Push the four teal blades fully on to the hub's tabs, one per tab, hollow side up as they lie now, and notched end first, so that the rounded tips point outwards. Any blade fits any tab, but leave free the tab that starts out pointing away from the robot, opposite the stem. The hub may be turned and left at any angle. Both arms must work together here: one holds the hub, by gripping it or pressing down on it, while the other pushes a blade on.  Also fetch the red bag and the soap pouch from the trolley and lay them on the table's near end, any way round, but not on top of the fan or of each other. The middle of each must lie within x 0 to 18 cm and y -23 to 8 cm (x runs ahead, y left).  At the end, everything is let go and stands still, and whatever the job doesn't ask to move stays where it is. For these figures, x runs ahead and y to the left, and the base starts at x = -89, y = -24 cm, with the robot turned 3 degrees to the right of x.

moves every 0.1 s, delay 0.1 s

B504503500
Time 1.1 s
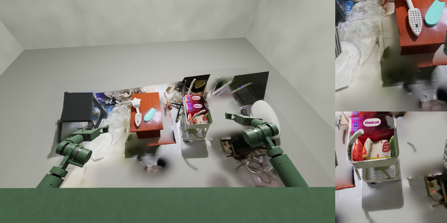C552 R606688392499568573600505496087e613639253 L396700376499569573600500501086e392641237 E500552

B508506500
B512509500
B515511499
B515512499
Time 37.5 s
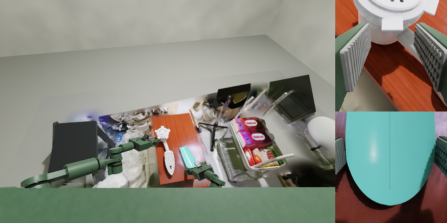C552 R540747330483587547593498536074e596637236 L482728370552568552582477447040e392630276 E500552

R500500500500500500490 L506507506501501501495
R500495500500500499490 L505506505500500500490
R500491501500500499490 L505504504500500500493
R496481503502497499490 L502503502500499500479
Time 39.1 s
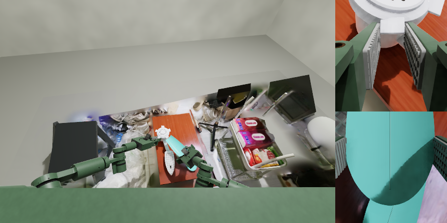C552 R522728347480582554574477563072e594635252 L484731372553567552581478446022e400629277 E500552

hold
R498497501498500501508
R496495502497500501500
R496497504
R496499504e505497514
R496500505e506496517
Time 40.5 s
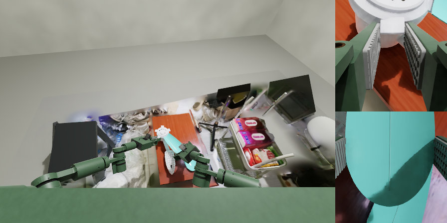C552 R519728352478584550573480565073e594632262 L484731373552567552582478447022e400629277 E500552

R498499502
R498498501
R499498501
R499499501
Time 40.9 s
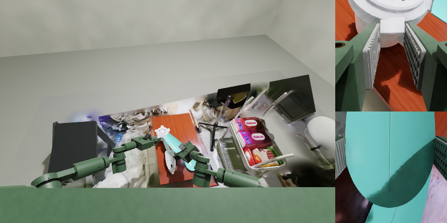C552 R519728352478584550573479565073e594632264 L484731373552567552582478447022e400629277 E500552

R498499501
R499499501
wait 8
R499499500500499501514
R500499499
R503495498500500500507 L501500499500500500507
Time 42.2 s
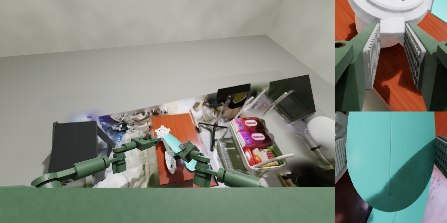C552 R518728352477583550572480566078e595632263 L484731373552567552581478446022e400629277 E500552

R504491496
R508488491499503501500 L502500499500499500514
R512485486498506502500e518503492 L503500498500499500510
R518492481496513505500e518505484 L507500495500498500508
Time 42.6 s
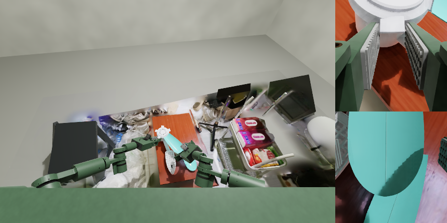C552 R522722348478584550576482562082e600633259 L485731372552568552582478447030e402630275 E500552

R523500477495518508500 L510499494
R522504476495518508500 L514499492500498499500
R521507478494518507500 L514500493
R521515479496511504500 L516500493499498500500
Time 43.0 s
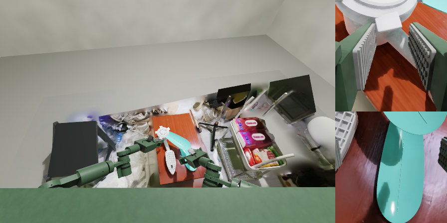C552 R531723340482585549591495542082e605635251 L489731369550567554583478449030e406632271 E500552

R521522479499504502500 L516499495
R518524482 L517499497500498499500
R514524486 L516500499e529497491
R509517491 L517500501
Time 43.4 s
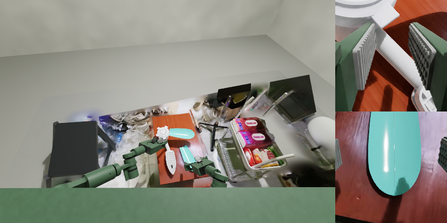C552 R539733331483585549593499536082e610636243 L496731367549568555585479452030e415631268 E500552

R506510494 L517499503500498500500
R503505497 L509493500
R501501499 L503489495
L486496493500500500506
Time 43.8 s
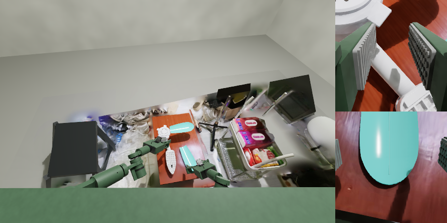C552 R541735330483586549593499536082e611636241 L500729368548568556586479453030e421630266 E500552

L474497495500499499506
L471499499500502500509
L471500504500504500507e456499518
L474499510500505500507
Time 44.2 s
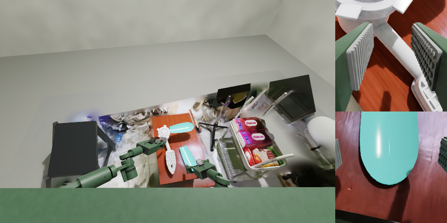C552 R541735330483586549593499536082e611636241 L490728366549568555585478452036e405634266 E500552

L477500512500505501500
L484499511501503500500
L491499507501502500500
L495499503
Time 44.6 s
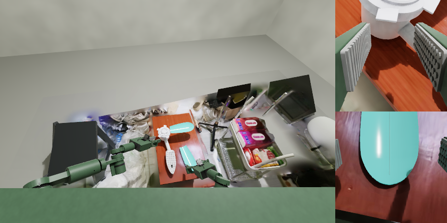C552 R541735330483586549593499536082e611636241 L482728370552567552582478446040e394631274 E500552

L499499501
hold
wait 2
R500505500
R500510500
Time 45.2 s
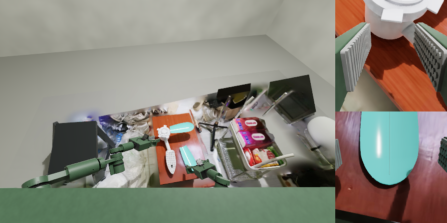C552 R541736330483586549593499536082e610636241 L481727370552567552581479446040e393630275 E500552

R500516500500500499500
R500520500
R499520500499500499495
R500520500499500499495
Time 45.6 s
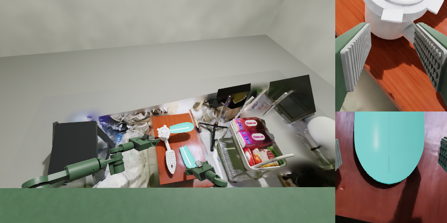C552 R541743329484586548593498536082e607637242 L481727370552567552581479446040e393630275 E500552

R500512501500500500495
R500506500
R500503500500500500495
R500500501500500500495
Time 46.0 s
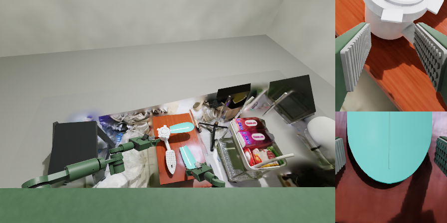C552 R541748329484586548593497536077e605637243 L481727370552567552581479446040e393630275 E500552

R499499501500500500495
R500500500500500500495
R500500500500500500495
R500500500500500500495
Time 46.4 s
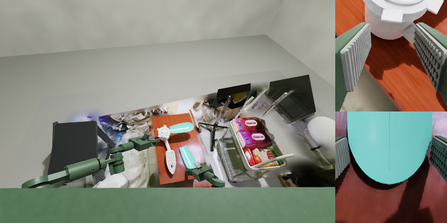C552 R541748330484586548593497536070e605637244 L481727370552567552581479446040e393630275 E500552

R501497498500500500495
R501494496500500500495
R503497493500500501495
R504500490500500501509
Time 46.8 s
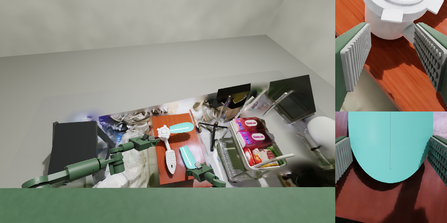C552 R541746328484586548593498536067e606637242 L481727370552567552581479446040e393630275 E500552

R503501494500500500515
R501501498500500500515
R499502504500501500512
R497503509
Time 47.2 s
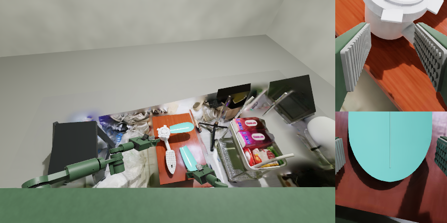C552 R542747326484586548593498536079e607637241 L481727370552567552581479446040e393630275 E500552

R495502510
R496502510
R498501506
hold
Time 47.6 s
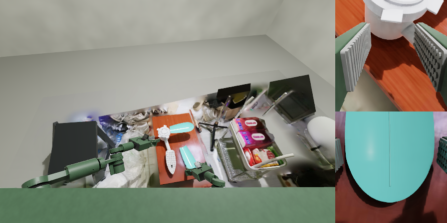C552 R541748330484586548593498536080e605637244 L481727370552567552581479446040e393630275 E500552

hold
hold
R500500501500499499480 L501501502500503500500
R499500502500499498480 L501501504500506500500
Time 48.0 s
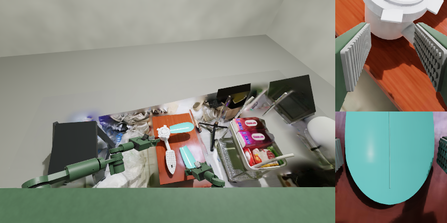C552 R540748330484586548593497536078e604637244 L482728370553567551581478445040e393629276 E500552

R499500501500500498485 L501501508500509500500
R500500500500500499490 L503502510500512500500
R500495500500499500490 L504504512501508500493
R500491500500500500490 L506506511501504500493
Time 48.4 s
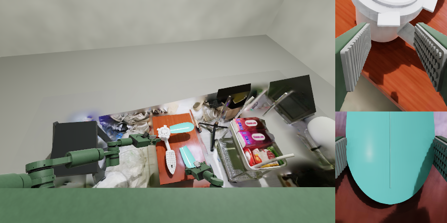C552 R540746331485587548593496537072e604637245 L483729374561567543572478434039e397622288 E500552

R496482502501499499490 L507505505500502500483
R492473503502497498490 L505502504500500501489
R481471507503495497490 L502501502500500501483
R471470511504493495490 L500500501500500500489
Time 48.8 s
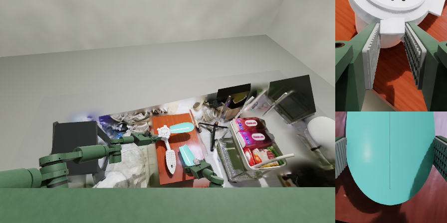C552 R537738332486586549592492540072e604636245 L485731375561567542571478433022e405619291 E500552

R462476515506491494490 L499500500500500500488e501505494
R455484517507490494490 L499500499500499500488e498507492
R464489517505493495490 L497501497
R473493516503496496490 L495501496500499500490
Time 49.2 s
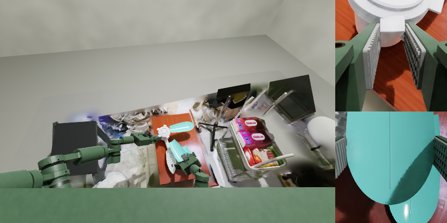C552 R521729338487583554584480550072e594635251 L485731375560567542571478433022e404621289 E500552

R485497511501498498490 L495501496500498500490
R494498506 L496501495
R499500503 L497501496
L497500498500499500490
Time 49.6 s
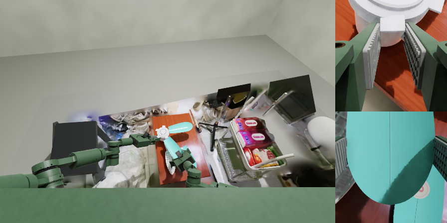C552 R516728342488582555583477552072e587634255 L483731373560567543572478435022e399623286 E500552

hold
hold
hold
hold
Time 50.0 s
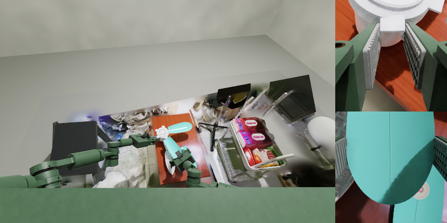C552 R516728343488582555582477552072e587634256 L482731373559567544573478435022e398624286 E500552

R499494501498500501508
R498489503495500501500
R498493504497500500500
R497498504
R497500504
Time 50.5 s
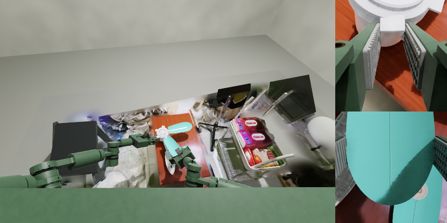C552 R515725344487585552583480553072e587633258 L482731373559567544573478435022e398624286 E500552

R497500505
R497501506
R497502506500499500500
R497501506
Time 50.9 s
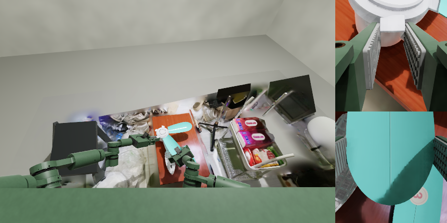C552 R514725346487585552583480553072e585632259 L482731373559567544573478436022e398624286 E500552

R497501505
R497502505
R497502505500499500508
R498500503
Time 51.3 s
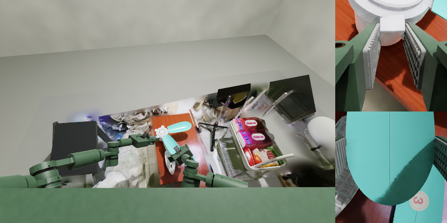C552 R513727348487585551582480553072e584631261 L481731373559568544574478436022e398624286 E500552

R499499502 L502500499
L502500498
L502500498
L502500499
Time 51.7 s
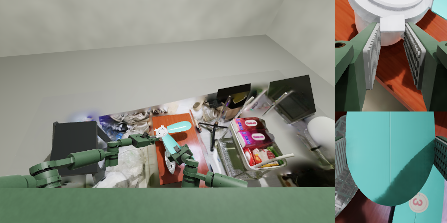C552 R513727348487585551582480554073e583631261 L481731373559568545574478436022e397624286 E500552

L502500499
L502500499
L502500498
L502500498
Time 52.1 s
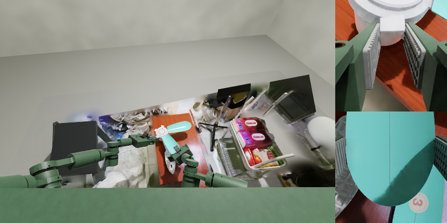C552 R513727348487585551582480554073e583631261 L481731373559568544574478436022e398624286 E500552

L502500499
L502500499
L502500499
L502500499
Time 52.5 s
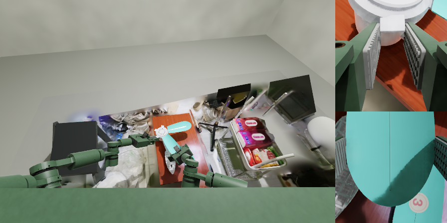C552 R513727348487585551582480554073e584631261 L481731373559568544574478436022e398624286 E500552

L502500498
R499499500 L502500498
R499499500501500501514 L502500499
R500499500 L502500499
R502497497500500500507 L501500499500500500507
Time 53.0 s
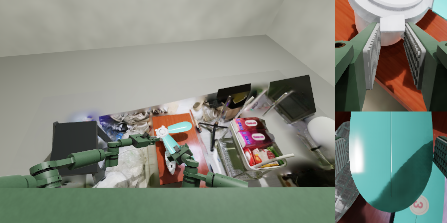C552 R513726348486584552582480554078e584632261 L482731373559567544573478435022e398624286 E500552

R503494495
R508488491499501501500 L502500499500499500514
R514483487498503502500 L503500499500499500510
R526491482497509506500 L506500496500498500507
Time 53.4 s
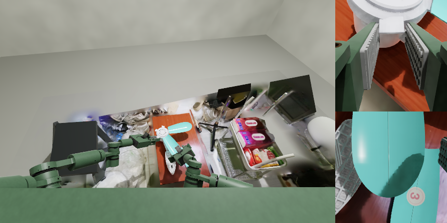C552 R515722345486585551583482553082e589633258 L483731373559567545574478436027e398625285 E500552

R536500478496513510500 L508499494500496500500
R537509478496512509500 L511500491
R534514480496510507500 L513501489500499500500
R528521483498505503500 L514500491
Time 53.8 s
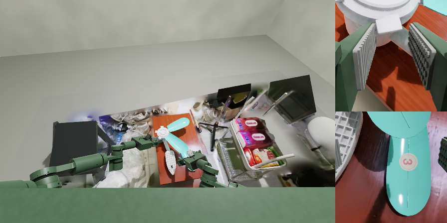C552 R529722337483585549592496538082e602636247 L487731370557567547576478439030e399627281 E500552

R522526486 L514500492500499500500
R518525488 L515501495500498500500
R515523491 L516501496
R510516494 L516500497500499500500
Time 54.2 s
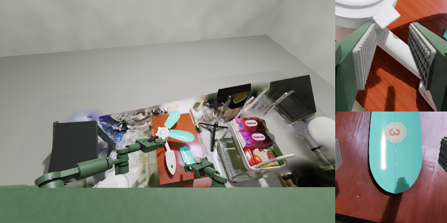C552 R538732331483585549593497536082e608637241 L493731367556567548578478441030e404629277 E500552

R506510496 L515500500500498500500
R503505498 L516500502
L517500503500499500500
L507495500
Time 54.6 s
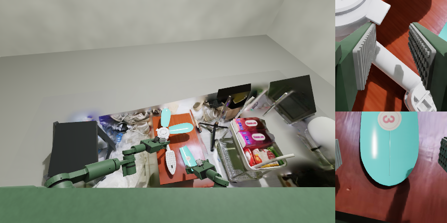C552 R541736330484586549593497536082e609637240 L501731368555567550579478443030e410629276 E500552

L497490495
L482495493501500501506
L472499493500500501506
L470501498500500501509e464499506
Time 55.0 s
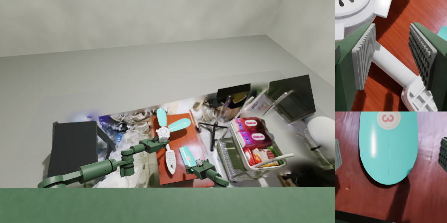C552 R541736330484586549593497536082e609637240 L495728365555567550579477444033e402630275 E500552

L470500505500499501507
L474500510500499501507
L479500513501498500505
L486500509e495501499
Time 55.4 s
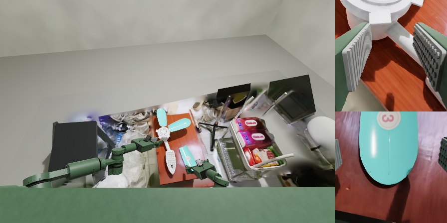C552 R541736330484586549593497536082e609637240 L485727368553567551581478445039e393629278 E500552

L491501504
L495500503
hold
hold
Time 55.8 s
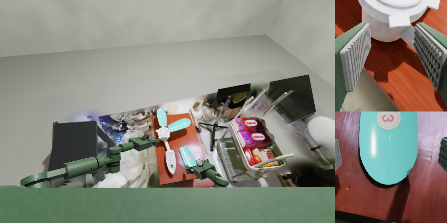C552 R541736330484586549593497536082e608637240 L481727370553567552581478446040e391629278 E500552

hold
R500504500
R500508500500500498500
R499514501500499495500
R498519502501499495500
R498519502501500496495
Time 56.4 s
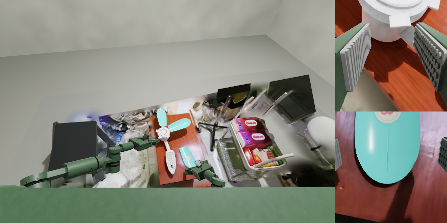C552 R541741330487586549593493537082e605637242 L481727370553567552581478446040e391629278 E500552

R499519501500500497495
R499512501500499499495
R500506501
R500503500500500500495
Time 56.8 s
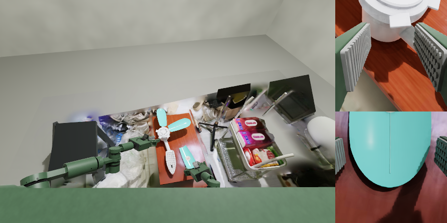C552 R540748330490586549592490537077e600637244 L481727370553567552581478446040e391629278 E500552

R500500500500500500495
R500500500500500500495
R500500500500500500495
R500500500500500500495
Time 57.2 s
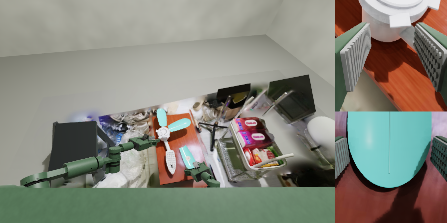C552 R540748330490586549592490537072e600637244 L481727370553567552581478446040e391629278 E500552

R500500500500500500495
R501497498500500500495
R502494496500500500495
R503497493500500500495
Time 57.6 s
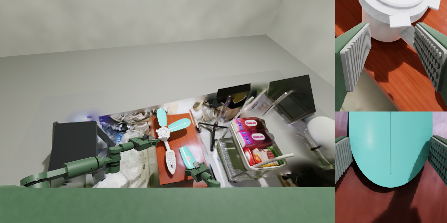C552 R540747330490586549592490537068e601637243 L481727370553567552581478446040e391629278 E500552

R504500490500500499509
R503501493500500499515
R500501498500500500515
R499502504500500500512
